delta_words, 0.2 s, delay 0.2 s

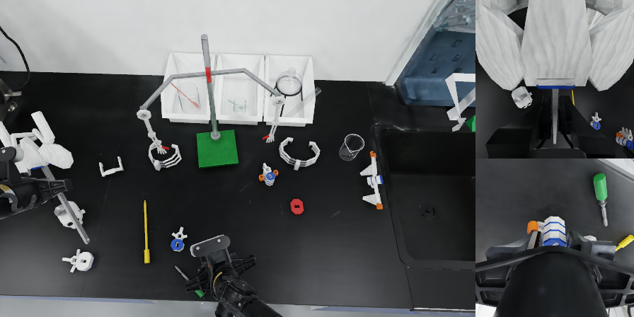R -54 776 128, -23 87 44, -92 -5 -38, 29. L -383 599 254, 11 82 56, 97 -21 11, 5. Camera 839, 0 88 47, 100 0 0

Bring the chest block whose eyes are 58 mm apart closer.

R right 3 down 13 away 3 tipaway 1 ccw 1 tipright 2 close 29 L right 0 close 5
